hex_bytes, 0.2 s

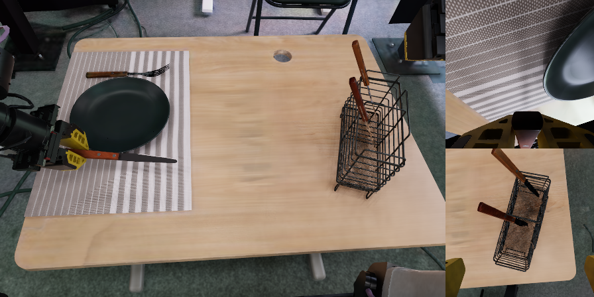R 298 250 313, -1 89 47, 100 1 0, 94. L -237 474 297, 46 86 20, 6 -26 97, 15. Camera 558, 3 83 55, 100 -3 0

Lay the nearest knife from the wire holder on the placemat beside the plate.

8008008008008008000008DB7EE8908BE81B6F1DF6
